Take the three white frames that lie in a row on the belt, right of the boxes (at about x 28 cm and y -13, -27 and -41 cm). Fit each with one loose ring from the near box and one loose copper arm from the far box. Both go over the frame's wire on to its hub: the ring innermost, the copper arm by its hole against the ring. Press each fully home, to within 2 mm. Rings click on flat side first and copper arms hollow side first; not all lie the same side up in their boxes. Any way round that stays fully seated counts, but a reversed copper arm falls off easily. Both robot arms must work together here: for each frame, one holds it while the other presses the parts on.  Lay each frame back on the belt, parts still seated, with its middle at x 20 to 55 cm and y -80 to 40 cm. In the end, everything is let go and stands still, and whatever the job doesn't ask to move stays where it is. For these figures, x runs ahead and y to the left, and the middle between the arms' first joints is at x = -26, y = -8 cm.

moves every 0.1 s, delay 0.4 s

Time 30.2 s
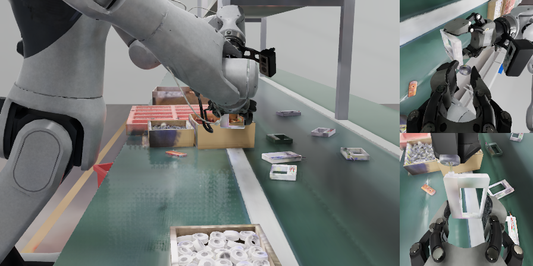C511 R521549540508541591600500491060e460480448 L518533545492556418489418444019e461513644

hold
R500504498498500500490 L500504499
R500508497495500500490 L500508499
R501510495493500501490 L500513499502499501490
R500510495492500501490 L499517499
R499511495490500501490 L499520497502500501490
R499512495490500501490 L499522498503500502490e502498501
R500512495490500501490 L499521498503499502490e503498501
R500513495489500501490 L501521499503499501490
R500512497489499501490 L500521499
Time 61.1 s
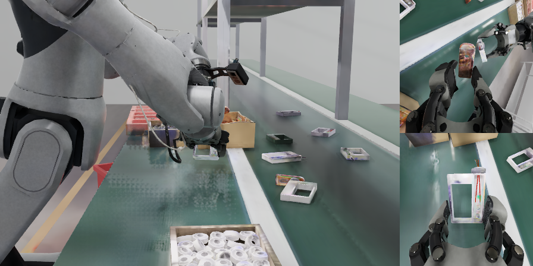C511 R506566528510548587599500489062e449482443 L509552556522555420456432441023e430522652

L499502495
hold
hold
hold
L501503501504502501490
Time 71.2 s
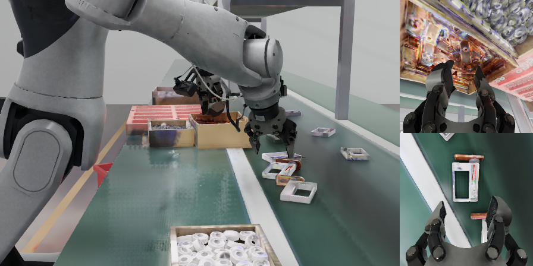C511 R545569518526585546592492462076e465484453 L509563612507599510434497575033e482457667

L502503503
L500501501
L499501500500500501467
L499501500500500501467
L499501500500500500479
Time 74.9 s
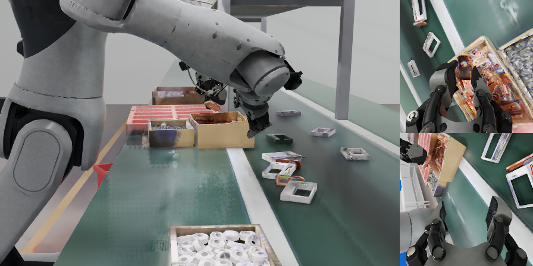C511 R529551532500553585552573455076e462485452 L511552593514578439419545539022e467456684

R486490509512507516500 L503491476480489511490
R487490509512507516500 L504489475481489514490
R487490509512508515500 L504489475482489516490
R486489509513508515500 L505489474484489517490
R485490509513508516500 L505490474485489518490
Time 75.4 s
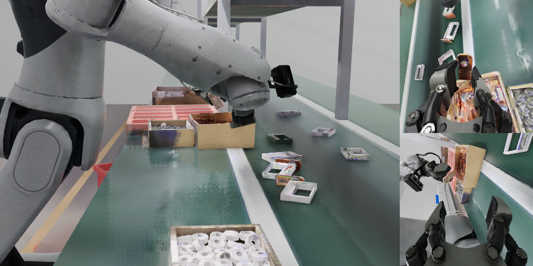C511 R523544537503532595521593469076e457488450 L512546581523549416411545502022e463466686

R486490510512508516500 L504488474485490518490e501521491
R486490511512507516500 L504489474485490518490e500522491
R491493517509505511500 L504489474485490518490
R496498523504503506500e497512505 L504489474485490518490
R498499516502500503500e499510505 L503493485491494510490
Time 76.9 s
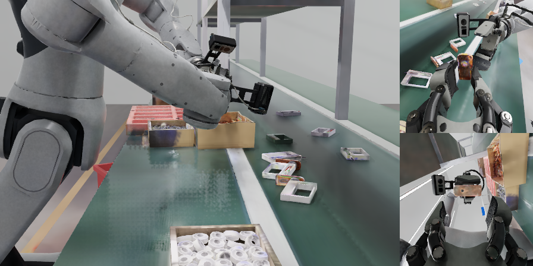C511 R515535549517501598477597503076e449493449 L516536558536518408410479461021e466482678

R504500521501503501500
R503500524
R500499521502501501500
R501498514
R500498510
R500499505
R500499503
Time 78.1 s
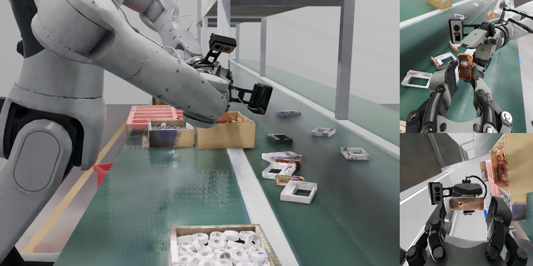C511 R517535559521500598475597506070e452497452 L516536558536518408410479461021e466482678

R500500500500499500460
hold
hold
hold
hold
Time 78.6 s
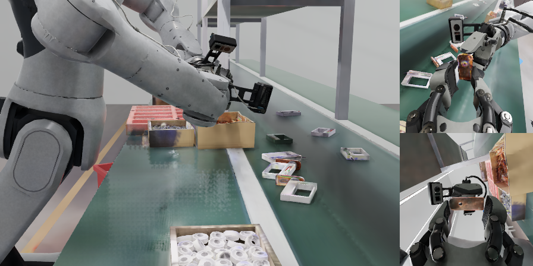C511 R517535559521500598475597505061e452496452 L516536558536518408410479461021e466482678

L500500500500499500518
L500500500500500500518
L500500500500500500514
hold
hold
hold
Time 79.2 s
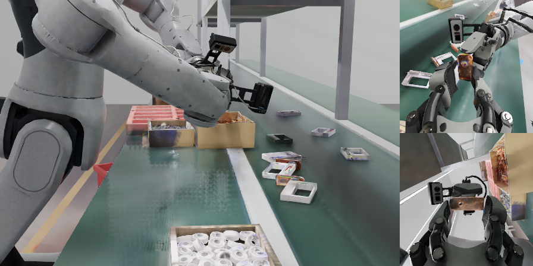C511 R517535559520500598476597505061e452497452 L516536558536518408410480461023e466482678

hold
L495498513
L491496525
R493507502492497493490 L487498532502494504489
R486515505483493486490 L485500532504489507489
R484515506481492484490 L482505526506485512493
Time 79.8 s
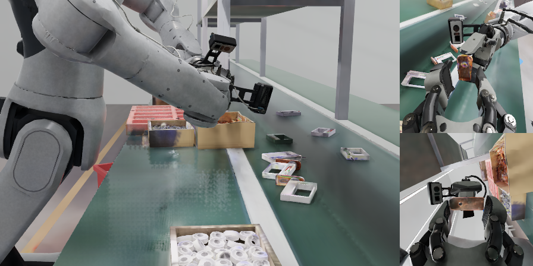C511 R517535559520500598476597505061e452496452 L516535558536518408410480461038e465482679

R485514505481492484490 L484509521508482514500
R484515505481491484490 L483508516508482514500
R484514505482491484490 L483508516507482514500e484504507
R483514506482491484490 L483507515507482514500e487507504
R483514506481491484490 L484508515507481514500
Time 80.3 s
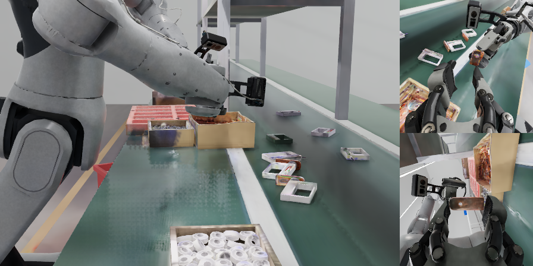C511 R512542561513520597495598480061e453494451 L511537574550530419423474442027e455477688

R483514507481491484490 L484507514507481514500
R483513507482491484490e502503503 L483507514507482514500
R481513508482491484490e503506505 L483507514507482514500
R480514509482491485490 L485509521506483513500
R485507508491494492490 L489503507504490507500
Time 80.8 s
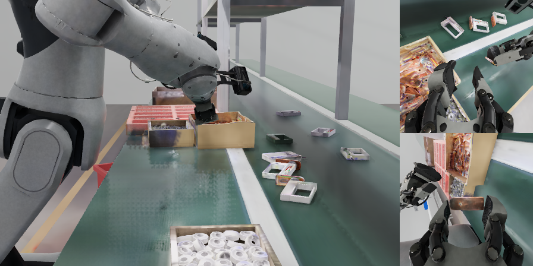C511 R504552563508551585528581449061e455491450 L505542585565556448457471415027e450478690

R487506508491494491490 L489506517509486508500e566455469
R487513505484492486490 L484511528513482512500e554466468
R479513511482490485490 L477518545515477515500e532480479
R480513511482490485490 L470522555516475517500e515492489
R478516511482489485490 L464525561515476517500e501497500
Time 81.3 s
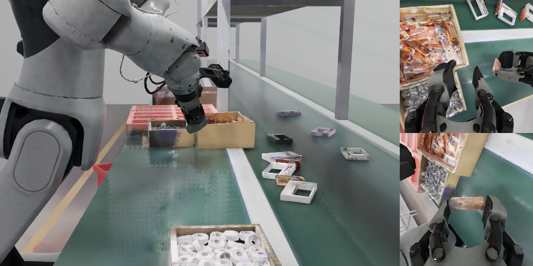C511 R497559564514572568553553434061e458492453 L498546591562572469487471405027e459475686

R479519511482489485490 L462525559512478516500
R483525510489492491490 L476524541507486510500
R490530508495496496490e496520516 L487525527504491506500
R497526500497499498490e488519507 L494517515502495504500e509492494
R494519501 L497506505e515486490
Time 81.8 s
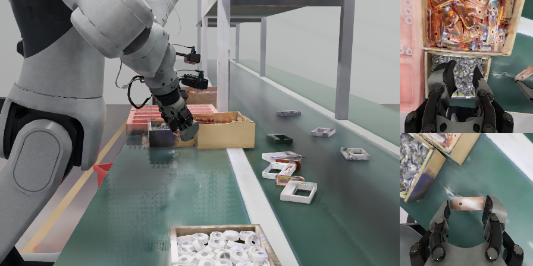C511 R491567566527585546571515431060e466496460 L489553608550586501522489403027e469469680

R498508501 L502499501
R500502501
R500500501501500500518
R500500501501500500518
R499500499500500501515
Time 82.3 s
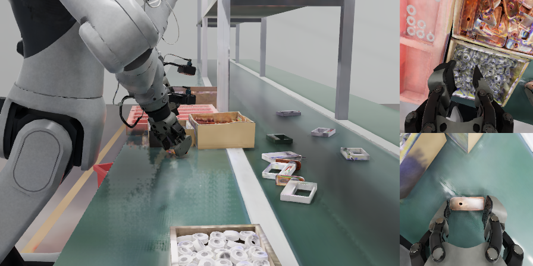C511 R487579568532587538576500435060e467503468 L482562621539591514537499407027e469467681

hold
hold
hold
hold
R501488501
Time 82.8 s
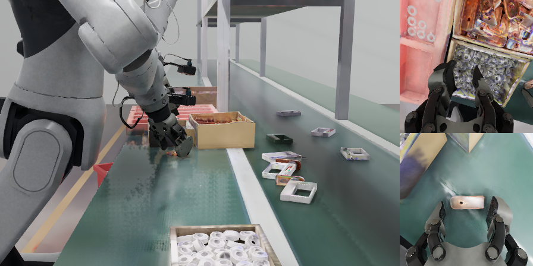C511 R487580568532587538576500435077e467503468 L482562621539591514537499407027e470467680

R501476501
R522477498500505500496 Le512490491
R540485495500509500500e500501501 Le516486487
R554494493499512500500e499506505 L502498501
R554500493499513502500
R556501493499513502500 Le513488487
R557500494499513501500 Le517485484
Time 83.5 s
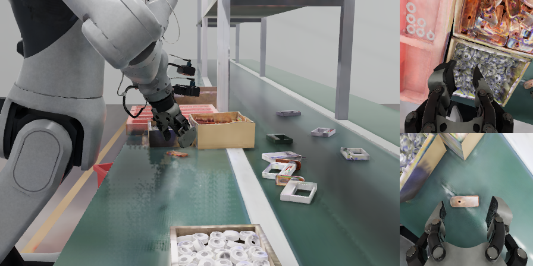C511 R489574568531587537575502434076e468501467 L481563621538591514538498408027e471465679

R558500494498513501500 L502499501
R556500494498512501500e510507523
R557499495499512501500e509507525
R555501495500513502500 Le512489486
R550503496499511502500 Le512488486
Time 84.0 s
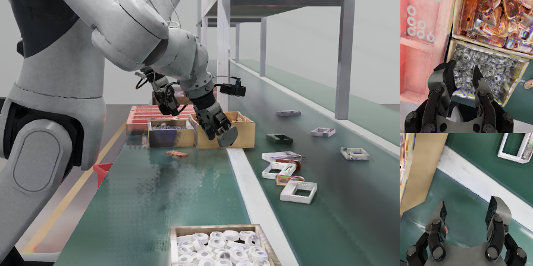C511 R519573564537589527557501418074e472502473 L482562621539591514537499407027e476461675

R547503497499510502500
R526502500500506501500
R509500501
hold
hold
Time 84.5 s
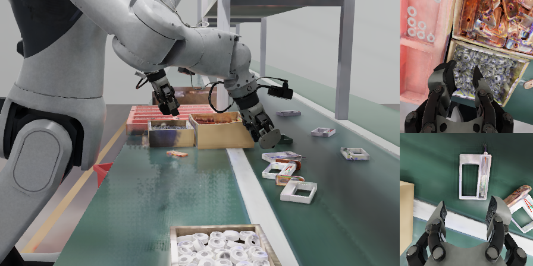C511 R547573560539590517539500408074e477503485 L482562621539591514537499407027e478458673

hold
hold
hold
hold
R504510501 L504511501
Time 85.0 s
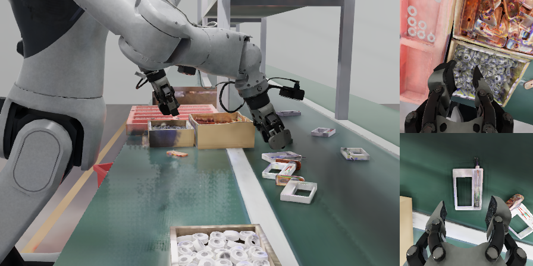C511 R551573560540591515535500406074e479502489 L482562621539591514537499407027e479458672

R509519501 L509523503
R508520501 L509526505501500500500
R507516501 L507524505
R505511502 L504516502
R502508501 L502510502
R501503501 L501505500
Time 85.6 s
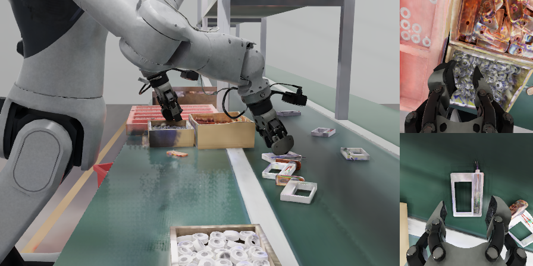C511 R554578560540590515535500406074e479503491 L484568622539591514537499407027e480459671

L499503501
R500500500500500500460 L499501501501500500473
R500500500500499500460 L499501501501500500473
R499500500499499500460 L499501500500500500482
R500500499499500500460 L499501500500500500482
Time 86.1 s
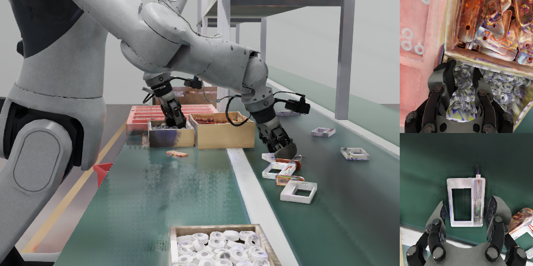C511 R555582561539591515535500406074e479504495 L487573622540591515537499407027e481463669

R500500499500500500460 L500500500500500500482
hold
L499500500
L500500500
L500500500
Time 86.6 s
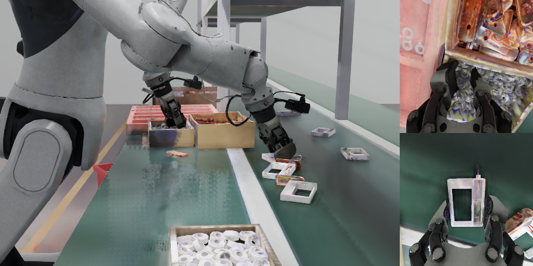C511 R555582561540591515536500407062e479504495 L486573623540591515537499407019e481463669

R500496500 L500496500
R500491500 L499492500
R495480499501498489490 L501479495498501499490
R490472497502496478490 L504468490497502498490
R471483487506487484490 L514472470490504494490
R461493478509479492490 L520482452484506490490
R462495467508478494490 L520487447482508489490
R463495467508478495490 L517489446482508490490
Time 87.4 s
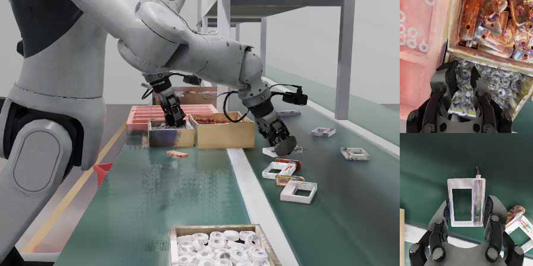C511 R555576561550585517537497407062e477504488 L486568622540591514536498407019e480461670

R463495467508478496490e462481453 L519490448483507490490
R464495466508478495490e464479460 L519490447483508490490e502517494
R463496468508478495490 L519490447482508490490e501520494
R463497468507478495490 L519490447482507491490
R464496468508478495490 L519490447483507490490
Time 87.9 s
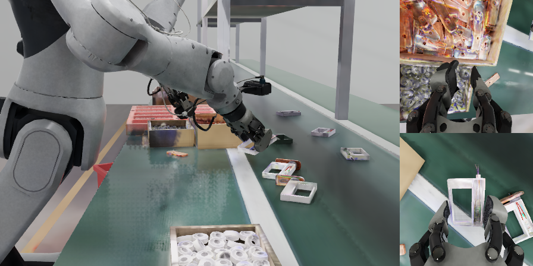C511 R537570552549571551570503428062e461500461 L496560598555582484523466409019e481460669

R464497467508479496490 L519489447482507490490
R465498467507479496490 L518490447482508490490e502525484
R465498469507478495490 L519490447483508490490e500528482
R481500480504488497490 L515496453486505492490
R497502492 L511500458489504494490
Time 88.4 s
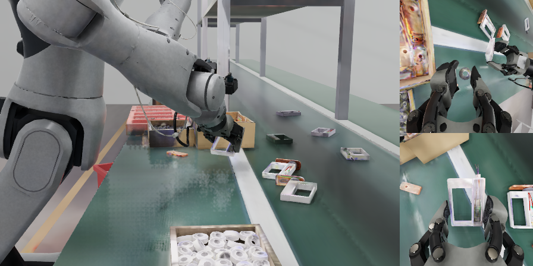C511 R517566539526556579594504466062e448490447 L507554570564560452502436423019e484469662

L503507467494503497490
L499512476
L497508486e497514491
L499502495e497508499
hold
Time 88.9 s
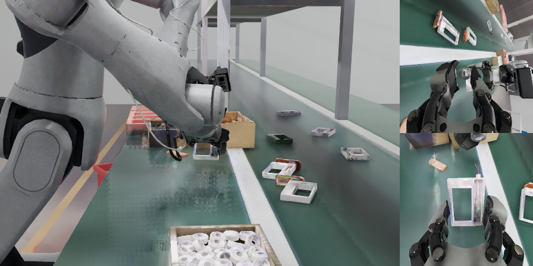C511 R506565530510548587599500489062e445486444 L514551547565536433484420442019e485480652

hold
hold
hold
L499499499500499499490
L498500499499498498490
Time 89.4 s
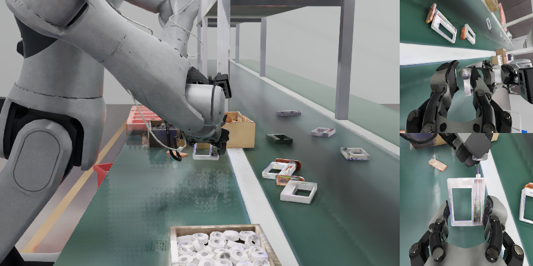C511 R506565530509548587599501489062e445486444 L514554542564535432483420443019e484485648

L497501498
L499502498
L500502497
L499503495
L499504494
L499505493
L499505493
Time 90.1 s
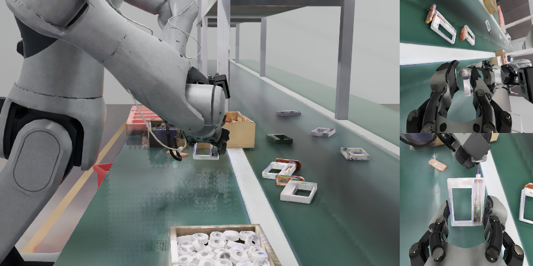C511 R506565530509548587599501489062e445486444 L514554541566533433483420443019e484486647

L499505493
L500504494
L500503495
L499503497
L499502498
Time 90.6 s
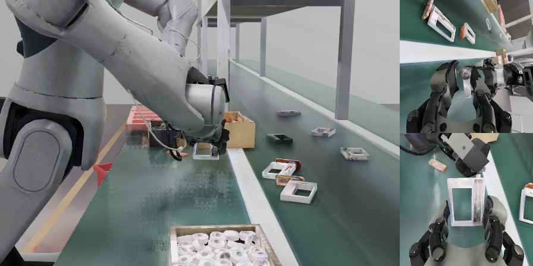C511 R506565530509548587599501489062e445486444 L513556538566533432482420443019e483488644

L500502498
hold
hold
hold
hold
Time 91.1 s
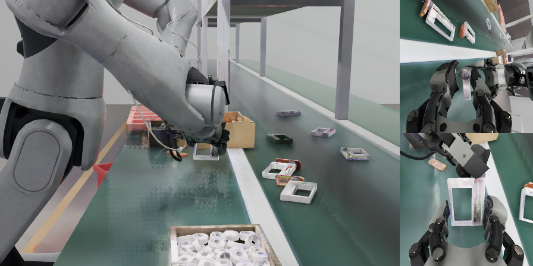C511 R506566529510548587599501489062e445486444 L513558537566533433483419443019e483490642

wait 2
L499500500500499500516
L499500500500499500516
L499501500500500501513
R501503496
R501503495
R501503496
R501502497
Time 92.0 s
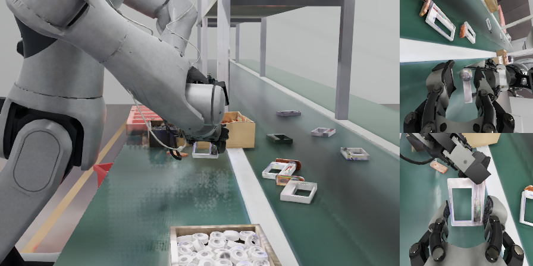C511 R506565531509547588599501489062e445486444 L513558536566533433483419443033e483490642

L501493508
L502487516
L501486523504502500500
L497488526507504500500
L488497523513508500500
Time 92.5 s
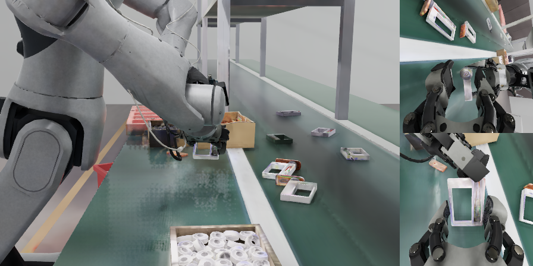C511 R506565530509548587599501489062e445486444 L513558537566533433483419443034e483489643

L480506520519512501500e504475517
L477508518521514501500e504475512
L479508519521513501500
L478508518521513501500
L478508518520513501500
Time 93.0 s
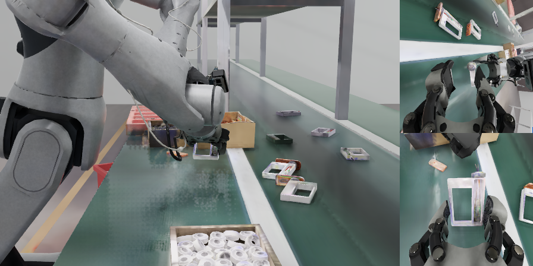C511 R506565530509548587599501489062e445486444 L510554548560544433479428434034e485479652

L478508517521514501500
L478509518521514501500
L478508517521514501500e507480485
L477509518521513501500e507482480
L478508516520513501500
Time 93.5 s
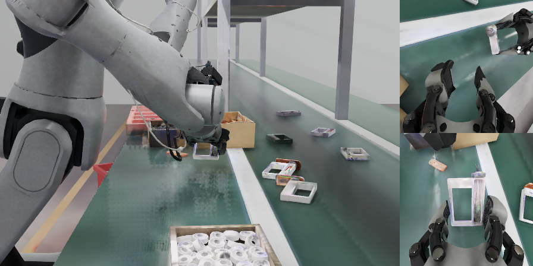C511 R506565530509548587599501489062e445486444 L498560558543570443463457418034e489466652

L477509517521514501500
L484513513517512500500
L490518508514509500500
L498513505508504500500e502495474
L500505501e500495487
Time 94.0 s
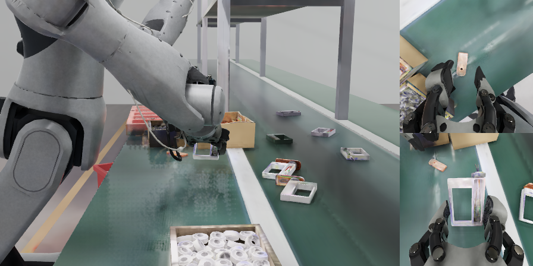C511 R506565530509548587599501489062e445486444 L486565567530589466443488418034e492455642

L503501501
hold
hold
hold
L503511499
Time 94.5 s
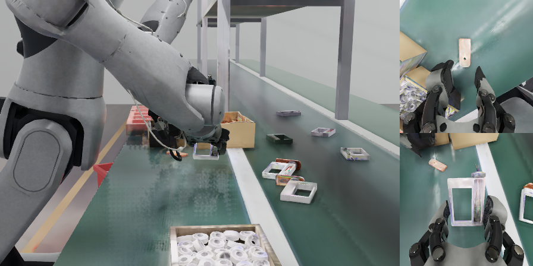C511 R506565530509548587599501489062e445486444 L482570570526594478435500424034e494452630

L506521496
L504523496
L503520496
L501514498e499505487
L500509498e499500487
L501504500
L502501500
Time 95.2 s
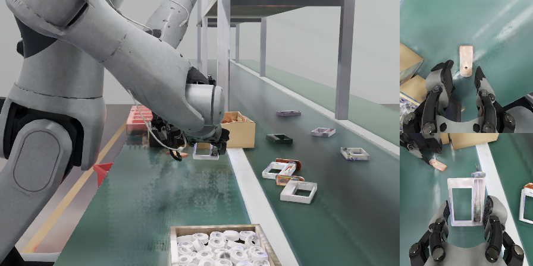C511 R506565530509548587599501489062e445486444 L485577569526594478436500424034e494456627

L501500500500501500466
L501500500500501500466
L501500500500500500479
L500500500500500500479
L500500500500500500479
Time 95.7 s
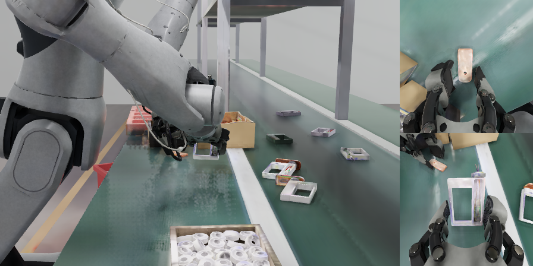C511 R506565530509548587599501489062e445486444 L485580568526594478435500424028e494457624

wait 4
L500495500
L500490500
L504476496496497502490
L509464493492495504490
L519467487485491506490
L525475484480487508490
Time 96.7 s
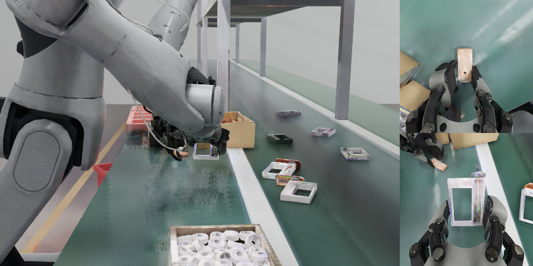C511 R506565530509548587599501489062e445486444 L485579568526594478435500424022e494456625

L529480485479486508490
L530481484479486508490
L527482484479486510490
L527482485479485510490
L528482485480485509490e490523529
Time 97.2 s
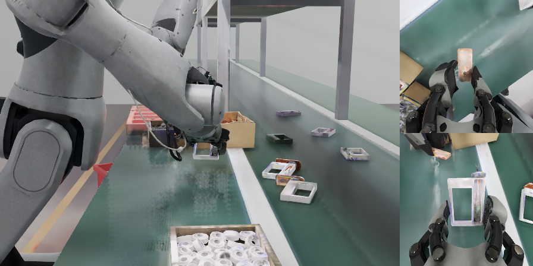C511 R506565530509548587599501489062e445486444 L491566563521590462446478419022e493449637

L526483484479486510490e490527525
L525485480479486510490
L525488479480486510490
L513500477488492506490
L503513479496497502490
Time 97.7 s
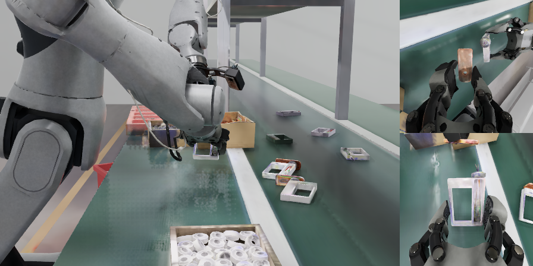C511 R506565530509548587599501489062e445486444 L506555553521571432475437427022e489456653

L497510484
L498504494e499509498
Le498505503
hold
hold
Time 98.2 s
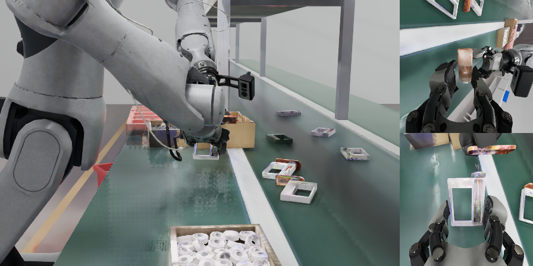C511 R506565530509548587599501489062e445486444 L514553542525556421493420441022e488467654

hold
L499502500
L498503499
L498503499
L499502498
L500502497
L499502496
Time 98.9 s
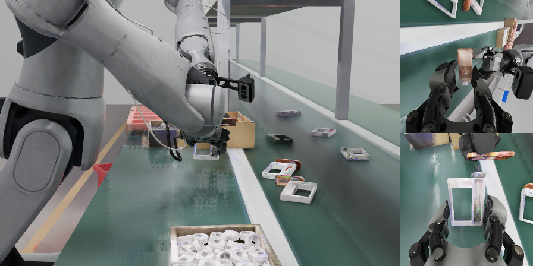C511 R506565530509548587599501489062e445486444 L514554542525556421493420441022e488469653

L499503495
L499503495
L500503495
L499503495
L499503496
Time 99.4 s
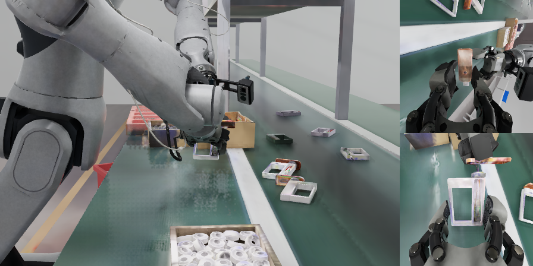C511 R506565530509548587599501489062e445486444 L513555541525556421493420441022e488470652

L500503496
L500502497
L500502498
hold
hold
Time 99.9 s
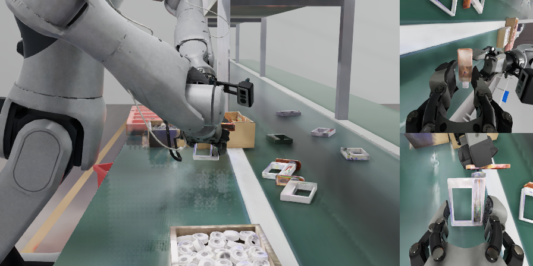C511 R506566529510548587599501489062e445486444 L513557538525556421493420441022e488472650

hold
hold
L500500500500500500514
L500500500500500500513
L500500500500500500510
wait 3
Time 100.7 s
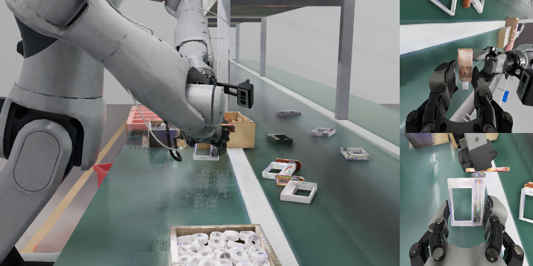C511 R506565530509548587599501489062e445486444 L513557538525556421493420441028e488472649

hold
L501494508
L502488516
L503485521
L501484522
R513503519491504503490 L489488529
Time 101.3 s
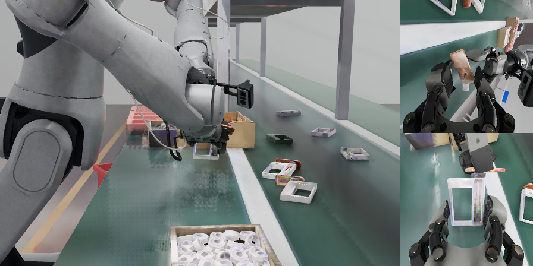C511 R506565530509548587599501489062e445486444 L513557538525556421493420441033e488472650

R526506539482508505490 L479492535
R531498558482508504490 L471497538e478497539
R531497559483508504490 L471497538e474498540
R530497559483507504490 L470498538
R531498559483507504490 L469497538
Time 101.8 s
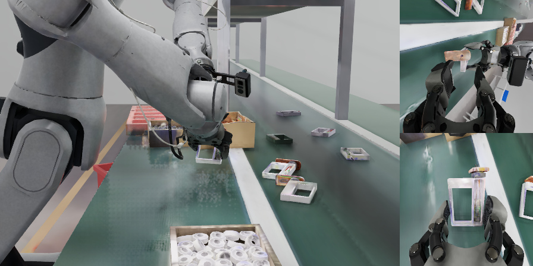C511 R510569532512558581599503483062e448488446 L511551550525556421493420441033e484466661

R532502550485506504490 L482497522
R533506541488505503490 L495498507
R532508518494503501490e521509538 L500497499
R529508502e510505521 L500498499
R527511489
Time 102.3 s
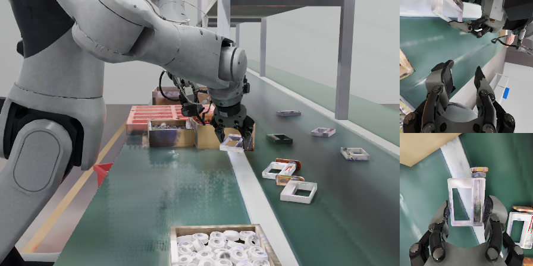C511 R526571557517583552594502466062e466498463 L496550569525556421493420441033e473463678

R525510490
R521513491
R517515493
R509513497
R503510499
